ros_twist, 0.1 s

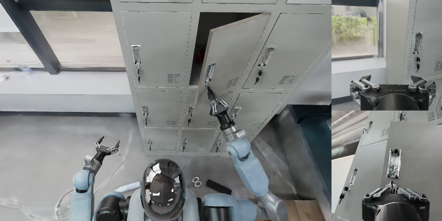R 471 -197 1115, 74 46 50, 47 -88 12, 5. L 418 330 708, 93 -25 -28, -26 -97 0, 104. Camera -101 -7 1778, 56 1 -83, 2 -100 0

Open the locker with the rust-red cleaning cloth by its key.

right_twist: {linear: {x: -0.050, y: -0.032, z: 0.000}, angular: {x: 0.02, y: 0.05, z: 0.24}}
right_gripper: {position: 0.000}
left_twist: {linear: {x: 0.000, y: 0.000, z: 0.000}, angular: {x: 0.00, y: 0.00, z: 0.00}}
left_gripper: {position: 0.104}
